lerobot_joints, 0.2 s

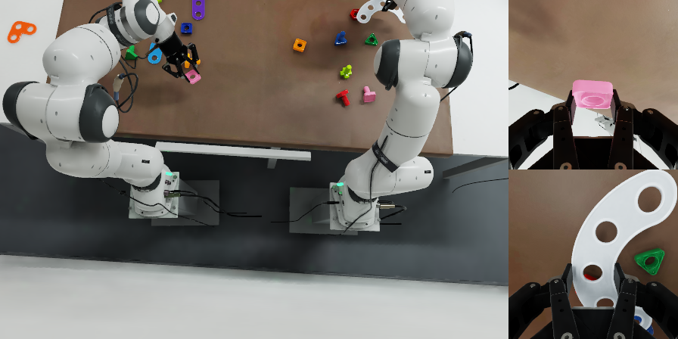R joints 5 32 -14 -84 10 114 77, 702 -467 95, 1 2 -100, -100 -4 -1, 53. L joints -6 -10 -5 -139 -30 106 -40, 353 245 104, -37 -42 -83, 72 -69 2, 42. Camera -204 -13 1178, 20 1 -98, 6 -100 0
{"right_j1.pos": 4.8, "right_j2.pos": 32.0, "right_j3.pos": -14.4, "right_j4.pos": -83.8, "right_j5.pos": 10.3, "right_j6.pos": 114.1, "right_j7.pos": 77.1, "right_grip.pos": 60, "left_j1.pos": -6.2, "left_j2.pos": -9.9, "left_j3.pos": -5.5, "left_j4.pos": -138.9, "left_j5.pos": -29.8, "left_j6.pos": 105.9, "left_j7.pos": -40.2, "left_grip.pos": 48}

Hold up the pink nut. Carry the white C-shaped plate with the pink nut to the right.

{"right_j1.pos": 12.4, "right_j2.pos": 22.2, "right_j3.pos": -14.5, "right_j4.pos": -96.6, "right_j5.pos": 7.1, "right_j6.pos": 117.4, "right_j7.pos": 84.1, "right_grip.pos": 14, "left_j1.pos": -7.3, "left_j2.pos": -7.6, "left_j3.pos": -7.4, "left_j4.pos": -134.1, "left_j5.pos": -34.8, "left_j6.pos": 108.4, "left_j7.pos": -52.7, "left_grip.pos": 2}
